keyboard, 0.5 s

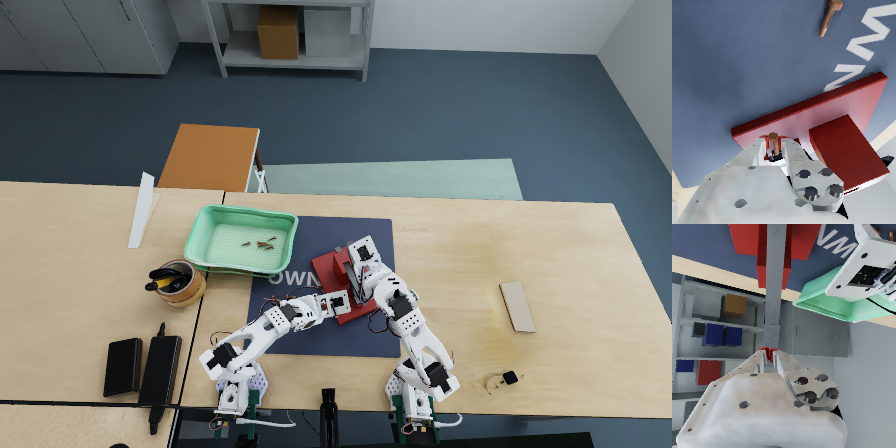R 54 672 305, -42 53 74, -86 2 -50, 0. L -12 814 270, 44 82 37, -21 -31 93, 8. Camera 871, 2 85 52, 100 -2 0

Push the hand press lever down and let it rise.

L> d19 r2 w2 i12 e15 j1 x8
